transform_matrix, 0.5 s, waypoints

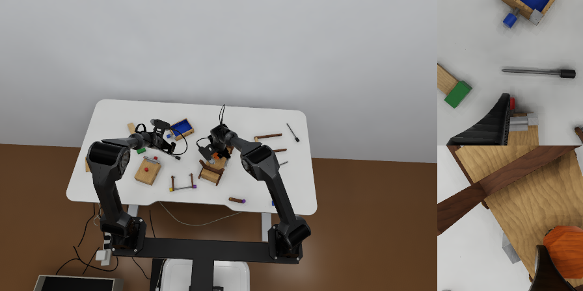R 389 -28 94, 1 0 -100, 75 66 0, 35. L 394 231 147, 31 -12 -94, -34 -94 0, 99. Camera -146 -27 1200, 47 0 -89, 5 -100 2
right matrix: -0.663 0.748 0.005 0.389 0.748 0.663 0.000 -0.028 -0.003 0.004 -1.000 0.094; gripper: 0.035
left matrix: 0.887 -0.341 0.312 0.394 -0.321 -0.940 -0.116 0.231 0.333 0.002 -0.943 0.147; gripper: 0.099

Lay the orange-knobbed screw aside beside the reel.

right matrix: -0.666 0.746 0.007 0.389 0.746 0.666 0.004 -0.027 -0.001 0.008 -1.000 0.110; gripper: 0.000
left matrix: 0.887 -0.342 0.312 0.394 -0.322 -0.940 -0.115 0.231 0.333 0.002 -0.943 0.147; gripper: 0.100
